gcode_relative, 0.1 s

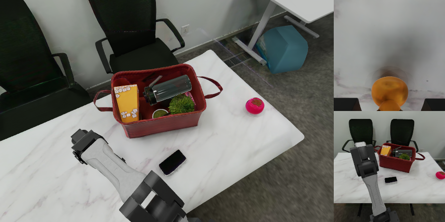R 374 11 66, -3 0 -100, 7 -100 0, 25. Camera 158 5 775, 33 -39 -86, -76 -65 0

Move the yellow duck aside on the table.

G91 G1 X-2.7 Y14.3 Z0.7 A0.0 B-0.2 C0.0 S19.8
